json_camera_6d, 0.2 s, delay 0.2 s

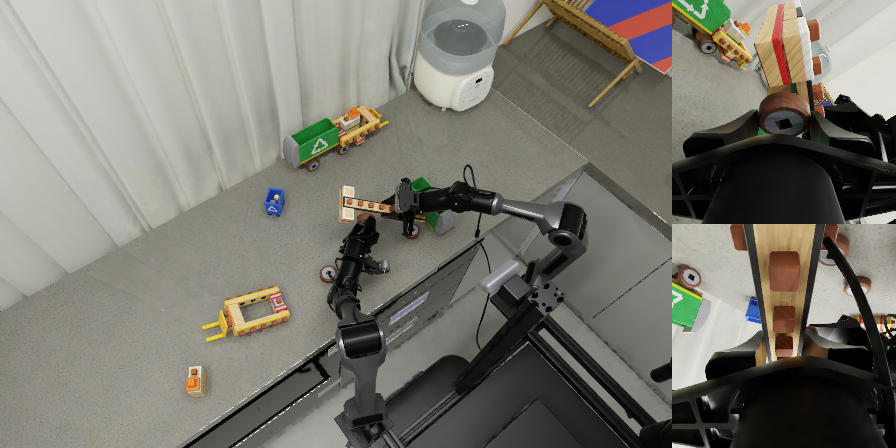R 142 -41 1327, -77 19 61, -3 94 -34, 31. L 82 0 1321, 30 -81 50, 54 -28 -79, 51. Camera 1302, 0 -52 -85
{"right": {"position": [0.142, -0.041, 1.327], "rotation": [0.636, 0.276, 0.720, -0.028, 0.941, -0.336], "gripper": 0.031}, "left": {"position": [0.082, 0.000, 1.321], "rotation": [-0.786, -0.506, -0.354, 0.540, -0.283, -0.793], "gripper": 0.051}}

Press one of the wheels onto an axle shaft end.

{"right": {"position": [0.146, -0.019, 1.335], "rotation": [0.680, 0.262, 0.685, 0.015, 0.929, -0.370], "gripper": 0.000}, "left": {"position": [0.072, -0.011, 1.312], "rotation": [-0.772, -0.486, -0.410, 0.573, -0.253, -0.779], "gripper": 0.010}}
